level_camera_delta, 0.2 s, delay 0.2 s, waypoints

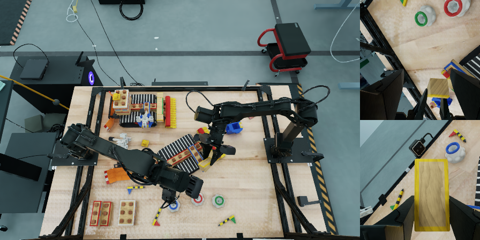R 120 847 224, -27 50 -82, -65 54 54, 31. L 47 790 135, 64 77 0, -68 56 46, 49. Camera 1016, 0 90 43, 100 0 0

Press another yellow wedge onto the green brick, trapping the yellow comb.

R500502454499496497469 L504502498503504500501
